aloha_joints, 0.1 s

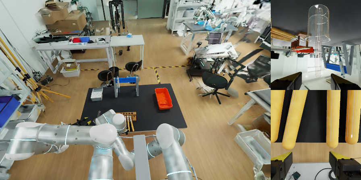R joints 42 96 -37 87 -42 195 -57, 446 122 6, 9 0 -100, -1 -100 0, 64. L joints 109 93 68 108 -36 19 -108, 553 446 160, 57 -81 -14, 82 57 0, 44. Camera -112 23 1243, 69 -5 -72, -8 -100 -1
[1.908, 1.625, 1.186, 1.887, -0.623, 0.327, -1.892, 0.52, 0.741, 1.668, -0.653, 1.527, -0.738, 3.400, -1.000, 0.76]

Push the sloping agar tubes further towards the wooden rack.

[1.908, 1.625, 1.186, 1.887, -0.623, 0.327, -1.892, 0.53, 0.746, 1.651, -0.650, 1.513, -0.733, 3.400, -1.005, 0.71]
